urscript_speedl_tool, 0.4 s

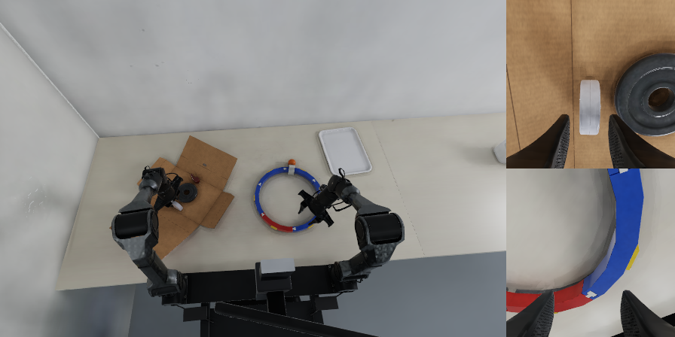R 210 987 332, -36 92 -18, 65 10 -75, 51. L -331 998 401, 1 100 0, 49 0 87, 30. Camera 1070, 0 87 49, 100 0 0

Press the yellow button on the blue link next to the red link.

speedl(in_tool([0.004, 0.029, 0.001, -0.04, 0.04, 0.21]), a=5) # right
rq_move(125) # right
speedl(in_tool([-0.001, 0.000, -0.038, 0.00, 0.00, 0.00]), a=5) # left
rq_move(177) # left
